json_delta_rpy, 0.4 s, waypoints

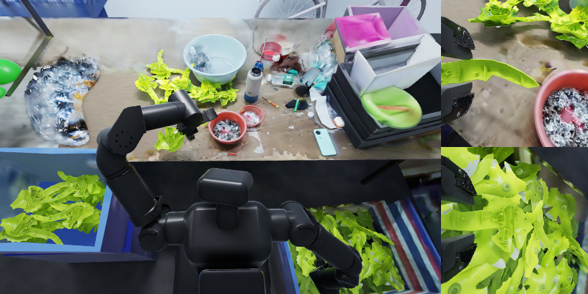R -52 -582 -400, 39 -41 -82, -85 -50 -15, 47. L 483 173 131, 45 19 -87, -73 -48 -48, 36. Camera -143 39 1073, 49 -3 -87, -3 -100 2

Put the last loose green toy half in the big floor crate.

{"right": {"position": {"x": -24.6, "y": 27.6, "z": 63.9}, "rotation": {"roll": -0.3, "pitch": -0.1, "yaw": 0.1}, "grip": 0.63}, "left": {"position": {"x": 0.1, "y": 0.2, "z": -0.1}, "grip": 0.11}}
